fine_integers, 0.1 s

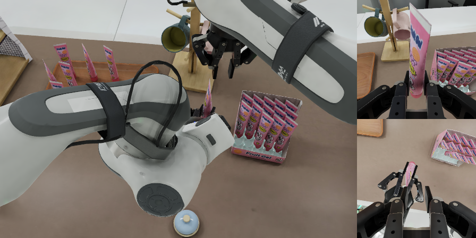R 461 -29 370, -1 3 -100, 17 -98 -3, 30. L 464 -7 227, 86 -18 -48, -20 -98 0, 24. Camera 2 2 851, 57 7 -82, 12 -99 -1
46066,-2905,37043,-31014,-2666,68,2998,46428,-706,22725,26074,-2637,15368,2407

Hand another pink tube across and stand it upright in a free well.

45977,-2416,37318,-31303,-2007,58,3019,46429,-2234,23633,26102,-2912,15331,8
